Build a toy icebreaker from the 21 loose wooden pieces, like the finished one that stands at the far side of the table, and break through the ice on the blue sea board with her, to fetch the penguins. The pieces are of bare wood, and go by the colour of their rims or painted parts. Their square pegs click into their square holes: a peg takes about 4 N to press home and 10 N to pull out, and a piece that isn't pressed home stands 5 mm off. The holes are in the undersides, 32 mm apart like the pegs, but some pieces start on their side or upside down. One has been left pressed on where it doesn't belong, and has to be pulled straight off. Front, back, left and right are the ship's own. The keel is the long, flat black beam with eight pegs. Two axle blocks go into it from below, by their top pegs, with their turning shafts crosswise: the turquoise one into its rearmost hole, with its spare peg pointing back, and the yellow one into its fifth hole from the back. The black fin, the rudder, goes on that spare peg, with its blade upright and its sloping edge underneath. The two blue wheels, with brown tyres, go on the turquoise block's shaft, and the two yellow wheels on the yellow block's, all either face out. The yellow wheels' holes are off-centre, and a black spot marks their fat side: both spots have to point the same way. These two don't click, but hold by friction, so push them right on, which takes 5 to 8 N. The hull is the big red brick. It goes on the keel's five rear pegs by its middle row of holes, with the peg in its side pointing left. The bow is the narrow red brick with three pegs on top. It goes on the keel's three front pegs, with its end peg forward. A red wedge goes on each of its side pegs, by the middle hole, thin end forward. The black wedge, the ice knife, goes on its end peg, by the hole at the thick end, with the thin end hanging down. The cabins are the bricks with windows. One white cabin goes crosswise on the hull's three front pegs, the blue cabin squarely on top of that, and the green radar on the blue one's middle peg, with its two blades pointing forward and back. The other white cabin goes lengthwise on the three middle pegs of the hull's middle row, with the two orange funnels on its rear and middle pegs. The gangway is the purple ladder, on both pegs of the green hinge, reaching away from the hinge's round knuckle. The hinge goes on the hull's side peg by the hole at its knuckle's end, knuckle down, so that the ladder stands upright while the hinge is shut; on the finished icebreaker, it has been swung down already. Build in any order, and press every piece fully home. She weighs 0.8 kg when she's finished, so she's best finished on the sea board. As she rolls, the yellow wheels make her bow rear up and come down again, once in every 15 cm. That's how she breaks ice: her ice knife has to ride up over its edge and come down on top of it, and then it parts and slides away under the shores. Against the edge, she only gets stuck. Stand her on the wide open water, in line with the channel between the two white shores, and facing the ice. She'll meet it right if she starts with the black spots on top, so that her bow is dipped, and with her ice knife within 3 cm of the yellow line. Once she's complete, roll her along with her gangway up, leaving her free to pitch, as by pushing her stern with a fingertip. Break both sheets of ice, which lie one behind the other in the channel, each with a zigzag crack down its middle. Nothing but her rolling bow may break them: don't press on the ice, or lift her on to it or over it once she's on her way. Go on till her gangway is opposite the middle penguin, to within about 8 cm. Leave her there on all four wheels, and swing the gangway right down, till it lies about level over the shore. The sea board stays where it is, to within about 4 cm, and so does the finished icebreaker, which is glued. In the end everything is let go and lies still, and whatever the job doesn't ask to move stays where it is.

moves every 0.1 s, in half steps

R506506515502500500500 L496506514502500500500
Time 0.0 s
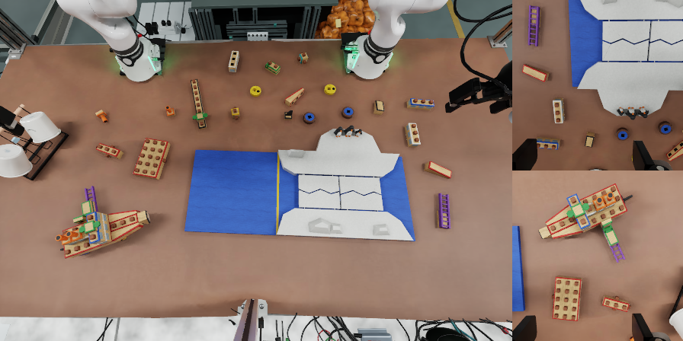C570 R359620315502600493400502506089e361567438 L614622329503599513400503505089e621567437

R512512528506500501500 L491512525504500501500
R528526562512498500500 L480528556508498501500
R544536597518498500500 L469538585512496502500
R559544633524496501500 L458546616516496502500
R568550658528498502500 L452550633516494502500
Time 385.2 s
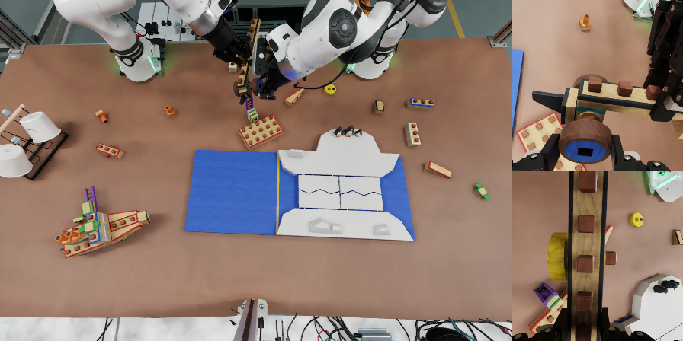C570 R488663402550586503585451483032e368566471 L497665382452583529510472595051e607567443

R488512496 L510500501
R489510494 L506504499
R489508494 L500504498
R491504495 L498504498
R492500499 L496502497
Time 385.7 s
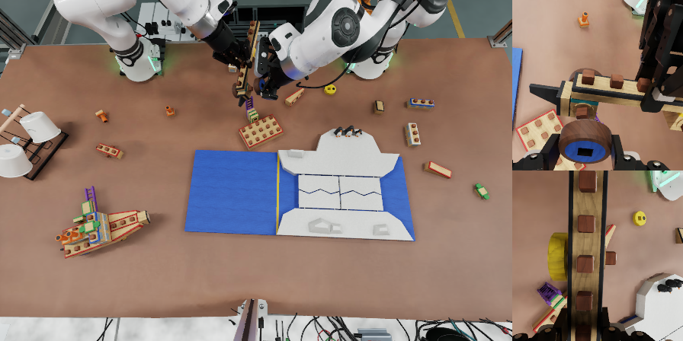C570 R487665401550587504586452481032e369566471 L498665382453583530510472595051e608567444

R496498501 L496502497
R498496502 L496502497
R498496502 L496502497
R498496502 L496502497
R498496502 L496502497
R497496504 L496502497
R497496504 L496502497
R497498504 L496502497
R497498504 L496502497
R497498504 L496502497
R497498504 L496502497
R497500504 L496502497
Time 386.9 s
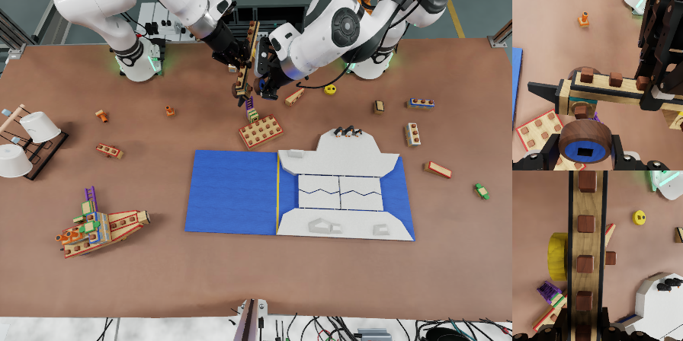C570 R487664401550587504586452482032e368566471 L498665382453583530510472595051e608567444

R497500504 L496502497
L496500497
L496500497
L496498497
hold
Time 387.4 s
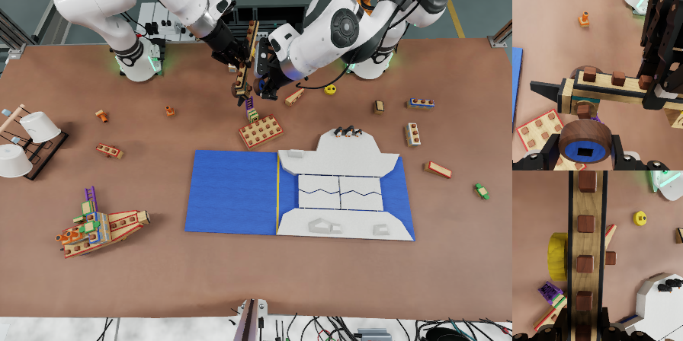C570 R487664401550587504586452482032e368566471 L498665382453583530510472595051e607567443

L502506486
L507514477
L511526459
L515534448
L515532450
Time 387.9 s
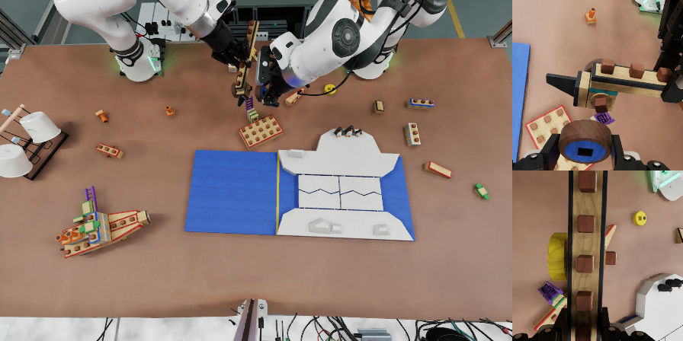C570 R487664401550587504586452482032e368566471 L500668377453584529510473596051e605568441

L512526457
L503512474
L497502490
L496494499
L496492503
